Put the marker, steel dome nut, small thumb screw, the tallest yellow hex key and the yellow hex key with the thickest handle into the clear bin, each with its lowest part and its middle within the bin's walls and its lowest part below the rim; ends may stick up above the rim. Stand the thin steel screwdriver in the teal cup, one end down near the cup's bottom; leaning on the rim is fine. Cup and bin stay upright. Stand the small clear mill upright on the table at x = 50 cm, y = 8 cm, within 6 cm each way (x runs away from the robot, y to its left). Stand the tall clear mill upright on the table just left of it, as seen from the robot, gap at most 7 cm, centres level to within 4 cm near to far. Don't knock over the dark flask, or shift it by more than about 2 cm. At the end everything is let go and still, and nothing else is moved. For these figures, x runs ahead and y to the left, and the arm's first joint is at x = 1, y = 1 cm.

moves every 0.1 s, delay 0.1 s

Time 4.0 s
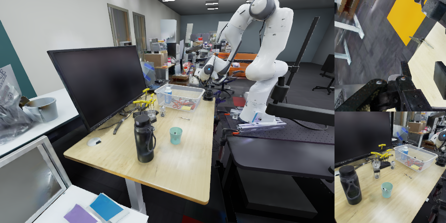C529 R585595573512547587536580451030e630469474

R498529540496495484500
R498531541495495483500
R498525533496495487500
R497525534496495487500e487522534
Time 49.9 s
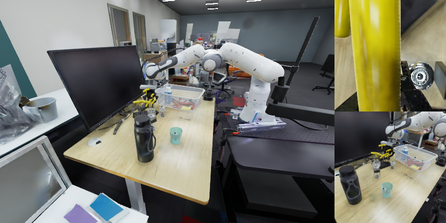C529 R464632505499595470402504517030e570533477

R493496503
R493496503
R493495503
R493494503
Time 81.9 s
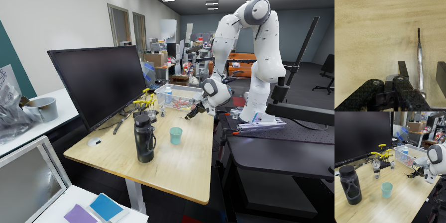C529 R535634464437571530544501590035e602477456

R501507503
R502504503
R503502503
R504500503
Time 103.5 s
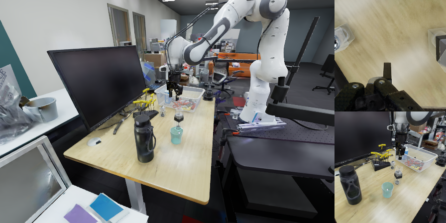C529 R509591452500600502552502415062e614470452

R482505515497527498500
R482505515497527499500
R482505516497527499500
R482505517497527499500
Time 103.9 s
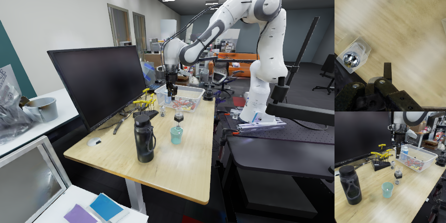C529 R505593458500600502526502403062e610472453

R481506518497527499500
R480506518498527499500
R479506518498527499500
R479506518497527499500
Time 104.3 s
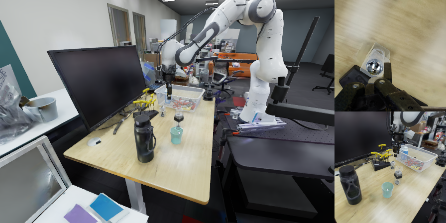C529 R501595465500600503498503400062e607474455

R479507519497527499500
R480507520497527499500
R480508520497527499500
R480509519497527499500
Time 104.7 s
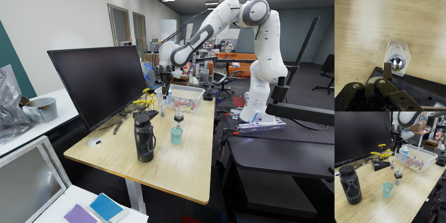C529 R496597472499600502470502405062e602477456

R481511517497525499500
R483513514498521499500
R485513510498517499500
R488513505498511499500
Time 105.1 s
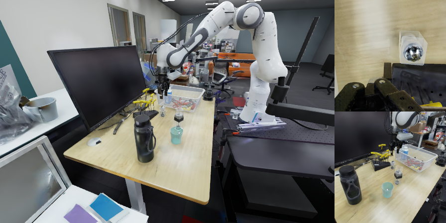C529 R493600478500600502449502414062e598480457

R490511501498506500500
R492510499498504500500
R493509498498503501500
R493509498498502501500
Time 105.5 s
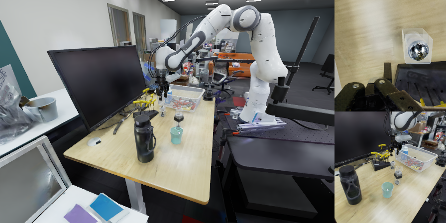C529 R492604479501600502445502417062e595482458

R493510498
R494508499
R494506498
R494503498
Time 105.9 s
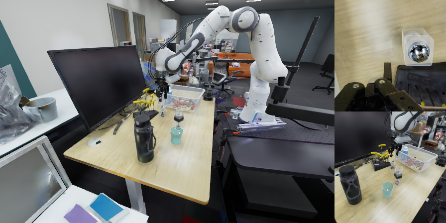C529 R491606479500600502445502417062e594483458

R494501498
R494500498
R494500498
R495500499
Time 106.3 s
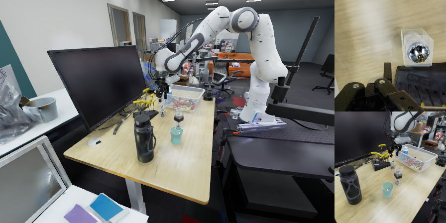C529 R491606479500600501443501418062e594483458

R496501499
R498501499
R499501499
hold
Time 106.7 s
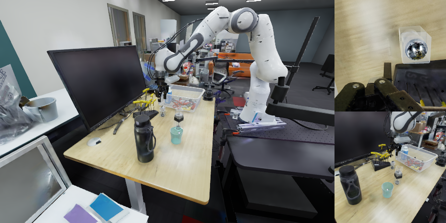C529 R490606479500600501443500418062e593484458

hold
hold
R500511497
R501521496499497499500
R501531496
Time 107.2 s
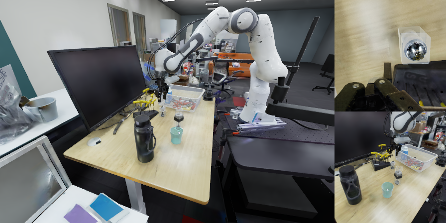C529 R490608479500600500444500417062e592485457

R501536497
R500537497
R500535497
R499530497
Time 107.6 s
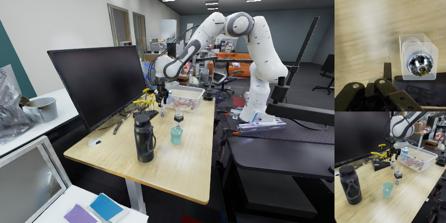C529 R491619478501600500445501417062e588489458

R499526497
R498516497
R498507497
R498501497
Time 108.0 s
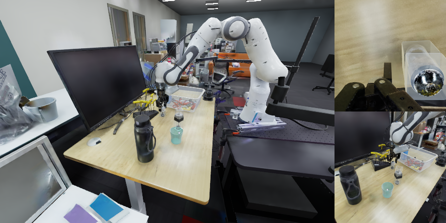C529 R491626478501600501445501417062e585492458

R498498497
R499498497499499501460
R500498497499499501460
R501499497499499501460
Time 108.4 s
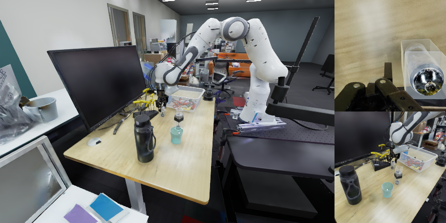C529 R490626478501600501445501417045e585492458

R501499497499499501460
R501499497499499501462
R501499497499500501462
R501499497499500500462
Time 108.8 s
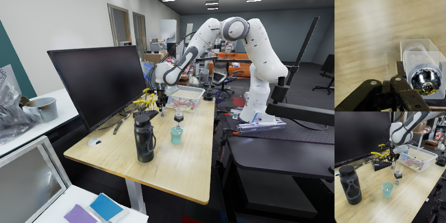C529 R490626479500600501445501416038e585492458

R501499497
R501499497
R501499497
R501499497
R503485496499498500490
R505472496499496500490
R513468496500489500490
R522467496501482500490
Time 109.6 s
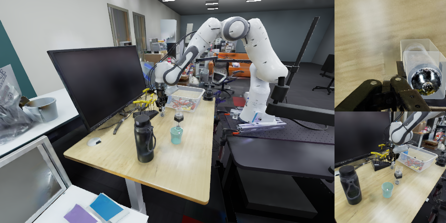C529 R489623477500600500448500414038e586491458

R531473496501477499490
R538480496502474499490
R542485497503472499490
R542487497503472499490
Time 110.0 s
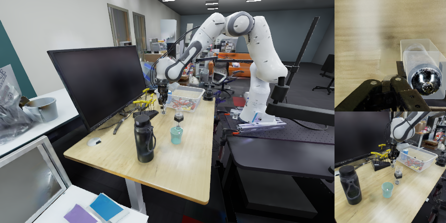C529 R494618475500600500470500404038e591486458

R541488497503472500490
R540488497503472500490
R539489498503472500490
R539489499503472500490
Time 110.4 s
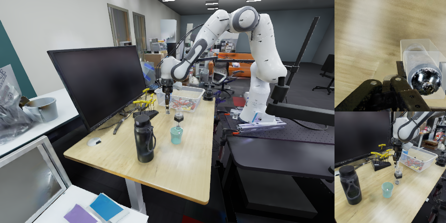C529 R502618473501600500498500400038e596482458

R538490499503472501490
R538490499503472501490
R537491495503471501490
R536491491502471500490
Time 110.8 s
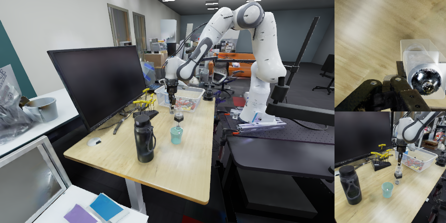C529 R510617472501600501526501403038e600478458

R533493484502471500490
R530494480502472501490
R526495474501472501490
R524497471501472501490
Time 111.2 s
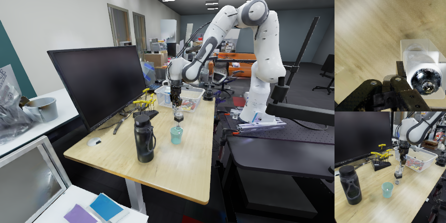C529 R516618465501600500552499415038e603476458

R522499472501474501490
R519501476501477501490
R517500486501483502490
R514502493502487502490
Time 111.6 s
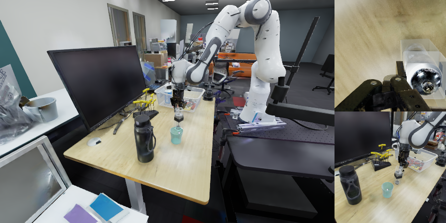C529 R519620455501600498570498429038e604476456

R512504498502491502490
R511506500502493501490
R510505501502494501490
R508507502502495501490
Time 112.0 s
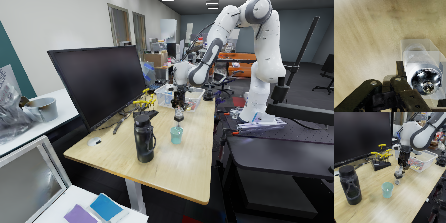C529 R520622453501600498575498433038e604476456

R506508502502496501490
R506510503502497501490
R505511503502498501490
R505510503
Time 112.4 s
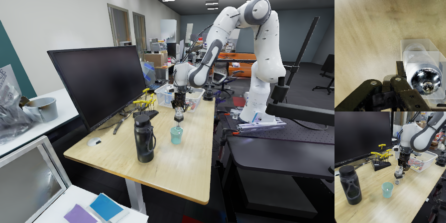C529 R521624453501600498576498435038e603476456

R505507503
R505503504
R505501504
R504500504
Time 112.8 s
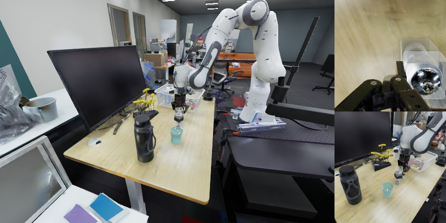C529 R521626453501600498576498435038e601477456

R504500504502499501524
R504500504502499501524
R504500504502499501524
R504500504502499501517
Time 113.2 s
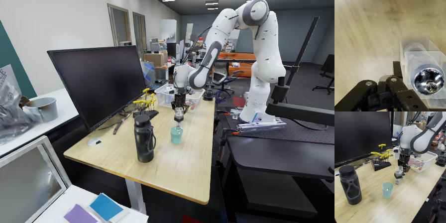C529 R521626453501600498576498435057e601477456

R505500504502499501505
R505500504
R506500503
R505500502
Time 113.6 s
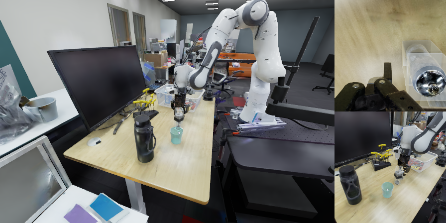C529 R521626453500600499577499436062e601477456

R505499501
R504499501
R504499501
R504499501
R504499501
R504499501
R504499501
R504499500
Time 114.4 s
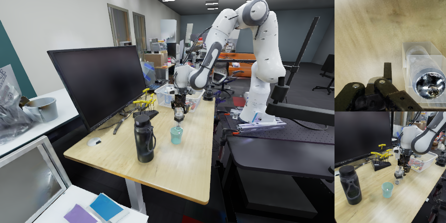C529 R521626454500600499577500436062e601477457

R503498500
R502497500
R501497500
R501496500
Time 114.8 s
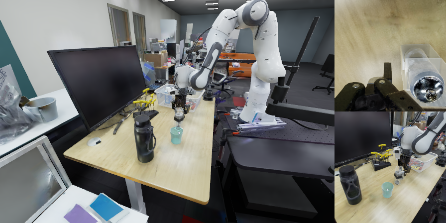C529 R522627454500600500576500435062e602477457

R501496500
R501496500
R501496500
R501496500
R501497499
R501498499
R501499499
R501499500
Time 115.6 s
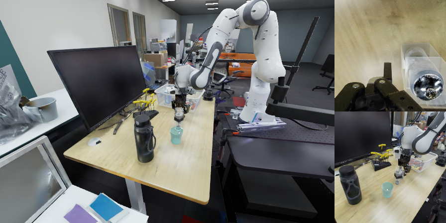C529 R522626454499600500576500435062e602477456

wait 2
R501485500
R502471500
R499453502499499500500
R496439505498498500500
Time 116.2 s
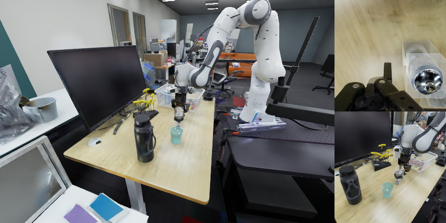C529 R521621454499600500576501435062e606474456

R485433513494497502500
R474433519490495504500
R462437525486493506500
R454442526484492507500
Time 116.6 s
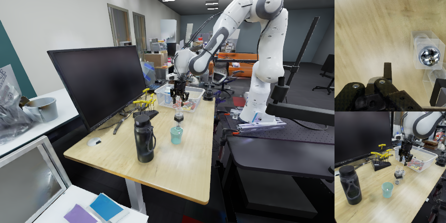C529 R516600460494600495578502437062e616469456

R447447524482492508481
R442450521481492509481
R436453518479491510482
R430457516478491512500
